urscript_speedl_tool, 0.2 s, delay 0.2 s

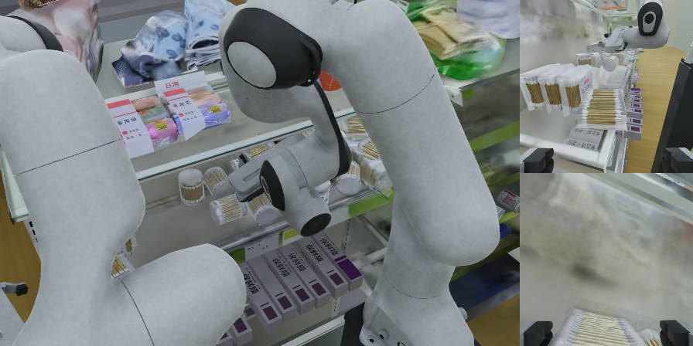R -2 687 925, -40 2 92, 84 -39 38, 78. L -410 734 521, 65 42 63, 69 1 -73, 77. Camera 805, 0 64 77, 100 0 0

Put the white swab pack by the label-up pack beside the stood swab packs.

speedl(in_tool([-0.007, 0.001, -0.002, 0.03, -0.02, 0.23]), a=5) # right
rq_move(0) # right
speedl(in_tool([0.000, 0.000, 0.000, 0.00, 0.00, 0.00]), a=5) # left
rq_move(0) # left
